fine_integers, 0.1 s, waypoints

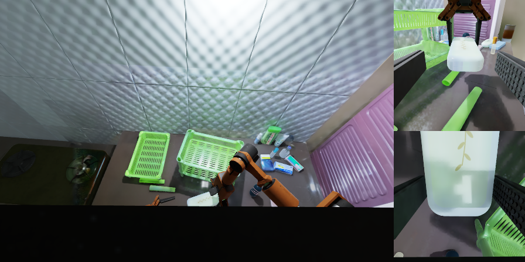R 272 -90 112, -6 13 -99, 95 33 -1, 68. L 223 84 147, 33 -94 -11, -94 -33 0, 73. Base. Camera 57 0 944, 59 0 -81, 1 -100 0
27188,-8991,11241,-17557,-24588,-1072,6768,22286,8350,14674,15448,-11034,13857,7260,0,0,0

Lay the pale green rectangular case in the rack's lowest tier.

27444,-7762,10887,-17765,-24440,-1073,6040,22305,8352,14692,15438,-11050,13916,7260,-7,-12,-2
